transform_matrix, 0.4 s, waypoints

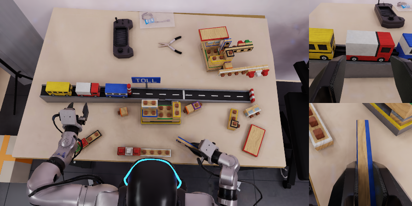R 210 -149 50, 40 76 -51, 88 -47 -1, 15. L 331 308 144, 97 2 -26, 2 -100 0, 51. Camera 49 -6 985, 34 2 -94, 6 -100 0
right matrix: 0.242 0.885 0.398 0.210 0.446 -0.466 0.764 -0.149 0.861 -0.007 -0.508 0.050; gripper: 0.015
left matrix: 0.260 0.023 0.965 0.331 0.008 -1.000 0.022 0.308 0.966 0.002 -0.260 0.144; gripper: 0.051

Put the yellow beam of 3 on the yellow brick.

right matrix: 0.191 0.927 0.324 0.205 0.470 -0.376 0.799 -0.136 0.862 0.000 -0.507 0.036; gripper: 0.000
left matrix: 0.266 0.025 0.964 0.331 0.010 -1.000 0.023 0.309 0.964 0.004 -0.266 0.144
